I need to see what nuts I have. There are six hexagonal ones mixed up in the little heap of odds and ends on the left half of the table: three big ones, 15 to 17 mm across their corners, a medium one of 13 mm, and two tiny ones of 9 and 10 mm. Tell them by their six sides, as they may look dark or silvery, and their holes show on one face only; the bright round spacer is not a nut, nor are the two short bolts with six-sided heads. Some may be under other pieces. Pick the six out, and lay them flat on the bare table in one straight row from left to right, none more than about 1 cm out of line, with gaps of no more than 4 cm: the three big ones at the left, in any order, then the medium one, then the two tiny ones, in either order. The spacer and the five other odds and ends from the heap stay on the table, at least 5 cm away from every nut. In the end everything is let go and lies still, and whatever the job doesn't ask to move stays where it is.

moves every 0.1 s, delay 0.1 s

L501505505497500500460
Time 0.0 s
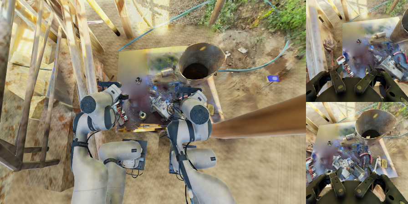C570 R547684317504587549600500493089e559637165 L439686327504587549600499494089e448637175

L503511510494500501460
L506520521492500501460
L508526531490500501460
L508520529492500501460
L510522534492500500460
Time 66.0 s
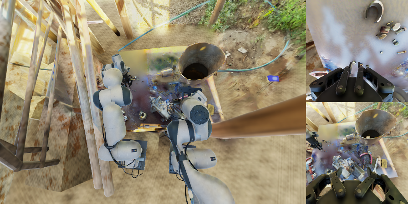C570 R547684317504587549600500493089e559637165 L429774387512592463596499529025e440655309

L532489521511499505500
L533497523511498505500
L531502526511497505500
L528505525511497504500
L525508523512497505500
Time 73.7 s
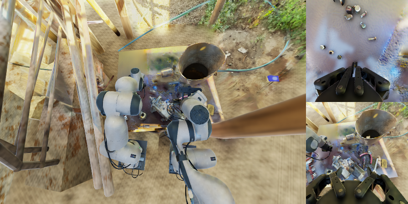C570 R547684317504587549600500493089e559637165 L459781380499600500590501543008e458634294

hold
hold
hold
L500501500500501499514
L500501500500501499508
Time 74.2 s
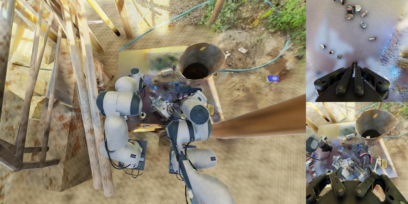C570 R547684317504587549600500493089e559637165 L459781380499600500590501543008e458634294

L500501500500501499508
hold
L500491501
L499481501
L498475511499495500500
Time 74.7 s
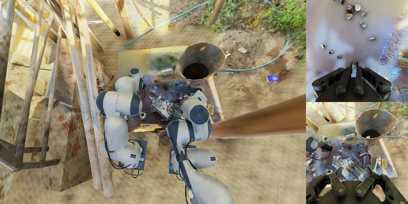C570 R547684317504587549600500493089e559637165 L459781380500600500590500543015e458634294

L496470519499489500500
L493473531498486500513
L492479540498485500513
L492485546498485500510
L494494537497488500500
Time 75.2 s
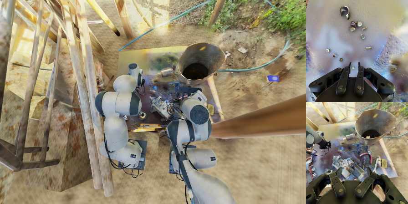C570 R547684317504587549600500493089e559637165 L458772388501600502585498552028e457634293

L493502540497488501500
L492507543497488501500
L491508548497487501500
L492507541497489501500
L493510537497487501500
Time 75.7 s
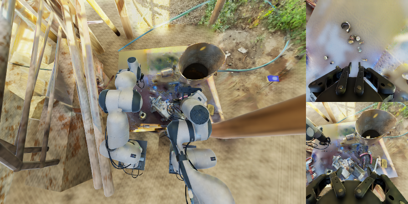C570 R547684317504587549600500493089e559637165 L455771401501600502578498562028e457640299

L494511533497485501500
L495510528497486500500
L496511520498484500500
L497511513498482500500
L497510507498486501500
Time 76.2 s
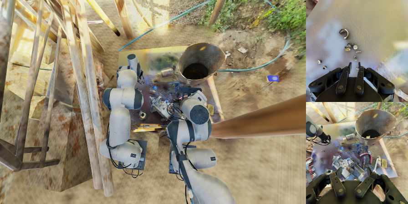C570 R547684317504587549600500493089e559637165 L454774410501600502568498574028e457649305

L498508505497491501500
L499505505498494501500
L499502505498496501500
L499500504498497501500
L499499503498497501500
